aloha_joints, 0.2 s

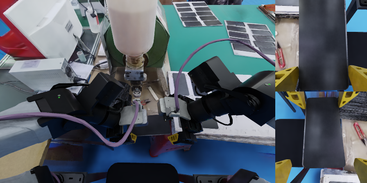R joints 33 75 63 -59 -30 -54, 186 -94 181, -3 57 -82, 100 4 -1, 90. L joints -46 79 57 -38 23 35, 183 26 151, 3 -61 -80, -100 -5 0, 71. Camera 58 5 561, 54 2 -84, 2 -100 -1
[-0.807, 1.380, 0.995, -0.665, 0.408, 0.609, 0.75, 0.568, 1.301, 1.091, -1.028, -0.524, -0.946, 0.96]

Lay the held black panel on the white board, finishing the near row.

[-0.807, 1.380, 0.995, -0.665, 0.408, 0.609, 0.68, 0.589, 1.315, 1.061, -0.967, -0.514, -0.919, 0.96]
